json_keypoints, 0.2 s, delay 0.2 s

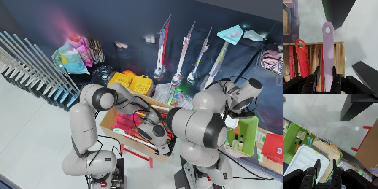R 278 -522 935, -4 -1 -100, 0 100 -1, 30. L 139 -83 721, -5 -10 -99, -87 49 -1, 30. Camera -154 39 1988, 51 0 -86, -5 -100 -2
{"right": {"points": [282.9, -521.9, 1055.1, 277.8, -547.5, 935.3, 277.9, -497.5, 935.1]}, "left": {"points": [143.9, -70.6, 840.2, 116.8, -70.5, 720.7, 160.2, -95.1, 721.2]}}

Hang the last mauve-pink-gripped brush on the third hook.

{"right": {"points": [283.0, -521.7, 1054.9, 277.9, -547.3, 935.1, 278.0, -497.3, 934.9]}, "left": {"points": [143.0, -68.8, 834.5, 114.0, -69.6, 715.3, 158.1, -94.1, 715.5]}}
